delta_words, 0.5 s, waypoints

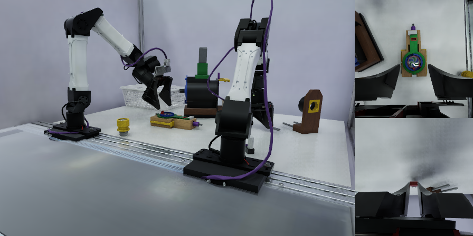R 357 260 966, 11 99 -10, 65 0 76, 21. L -56 193 1060, 71 57 -41, -50 0 -87, 85. Camera 284, 0 23 97, 100 0 0

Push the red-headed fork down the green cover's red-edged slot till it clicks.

R left 80 up 70 away 10 tipaway 11 ccw 2 tipleft 16 close 21 L right 0 tipaway 0 open 1
